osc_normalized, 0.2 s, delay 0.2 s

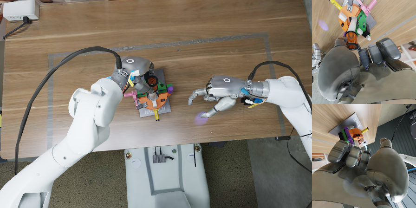R 423 -123 209, -39 62 -68, -80 -59 -7, 45, tips -59 -133 237, -57 -188 236, -27 -142 136, -6 -143 132, 16 -145 128. L 524 28 229, -23 -22 -95, 97 -3 -23, 34, tips -50 147 227, -49 192 228, -21 153 128, -1 156 123, 20 157 118. Camera 347 29 888, 16 -2 -99, -11 -99 0

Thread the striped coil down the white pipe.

[0.000, 0.000, 0.000, 0.000, 0.000, 0.000, 0.00, 0.000, 0.000, 0.000, 0.000, 0.000, 0.000, 0.000, 0.000, 0.000, 0.000, 0.000, 0.000, 0.000, 0.000, 0.000, -0.005, -0.001, -0.003, 0.001, 0.002, 0.000, 0.56, 0.000, 0.000, 0.000, 0.000, 0.000, 0.000, 0.000, 0.000, 0.000, 0.000, 0.000, 0.000, 0.000, 0.000, 0.000]
